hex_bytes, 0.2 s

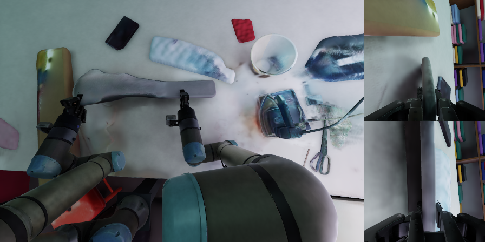R -13 634 204, -15 46 87, 7 -88 48, 21. L -447 574 166, -9 49 87, 8 -86 50, 20. Camera 692, -2 99 12, 100 2 0

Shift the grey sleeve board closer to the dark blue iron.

8128787BD800800800FFF81187A7BA800800800FFF
